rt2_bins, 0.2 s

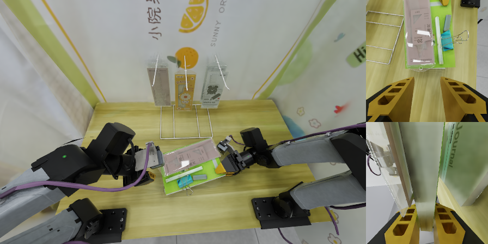R 124 -103 80, -30 94 -13, 1 -13 -99, 17. L 135 133 131, 12 -57 -81, -98 -18 -2, 43. Camera -14 54 620, 56 -7 -83, -7 -100 3

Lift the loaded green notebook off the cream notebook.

0 110 136 129 129 128 146 255 135 121 134 133 129 128 139
